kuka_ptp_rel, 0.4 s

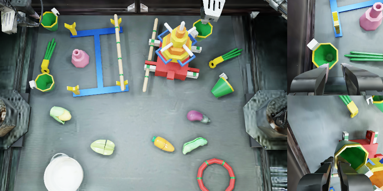R joints -58 12 1 12 80 -49, 306 -219 152, -15 12 -98, -97 17 17, 3. L joints 88 0 33 -36 55 111, 333 352 99, 9 -50 -86, -99 2 -12, 20. Camera -151 -21 908, 26 0 -97, 0 -100 0

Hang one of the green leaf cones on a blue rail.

R: PTP_REL {A1 -0.09, A2 0.57, A3 0.92, A4 0.10, A5 -0.92, A6 -0.57}
R: GRIP(0.0)
L: GRIP(20.6)
